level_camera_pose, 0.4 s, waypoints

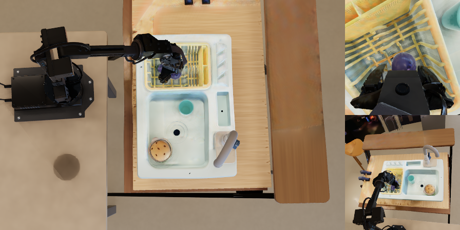R -4 1192 318, 9 99 -5, -41 0 -91, 55. Camera 1229, 0 99 16, 100 0 0
R499798330509599495459500409055

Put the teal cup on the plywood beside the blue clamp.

R500783327498599510433506426056
